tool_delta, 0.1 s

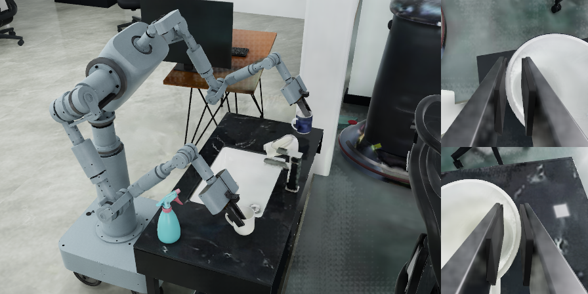R 71 1108 1165, 57 76 -31, -48 0 -88, 13. L 415 1096 1886, 53 79 -31, -51 0 -86, 12. Camera 1206, 0 56 83, 100 0 0

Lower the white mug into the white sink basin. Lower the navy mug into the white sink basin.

R500500500500500500487 L500500500500500500488
